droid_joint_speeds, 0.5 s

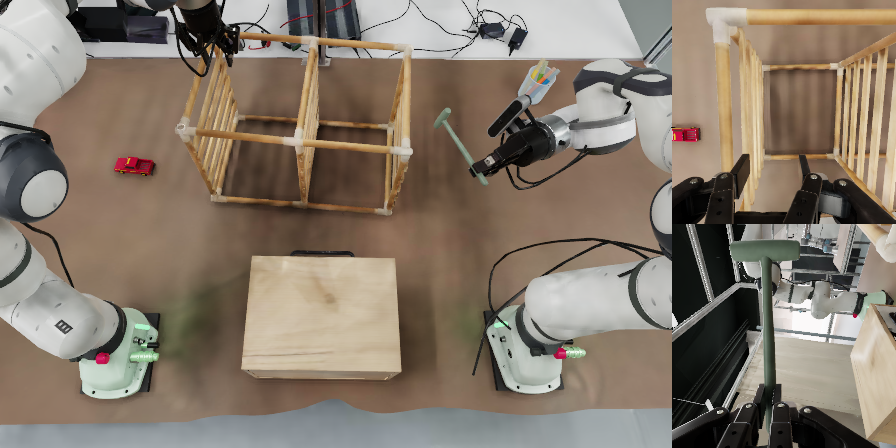R joints 2 -12 -12 -148 65 59 -57, 247 -314 439, -48 86 15, 4 19 -98, 12. L joints -34 11 8 -87 -2 100 -20, 564 241 412, 4 -4 -100, -10 -99 4, 51. Camera -205 -8 1160, 42 -2 -91, -2 -100 2

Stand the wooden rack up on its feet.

[0.00, 0.00, 0.00, 0.00, 0.00, 0.00, 0.00, 1.00, -0.08, 0.20, -0.09, 0.29, -0.04, -0.06, -0.18, 0.42]
